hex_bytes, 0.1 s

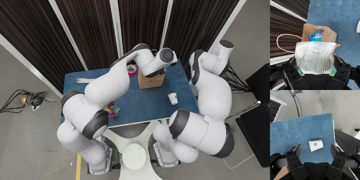R 436 854 533, 0 100 0, -1 0 -100, 65. L 146 812 623, 2 87 49, 31 46 -83, 75. Camera 1202, -1 88 47, 100 2 0

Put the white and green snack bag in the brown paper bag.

8008008008008008003B185E77E81C7E17F87241D6
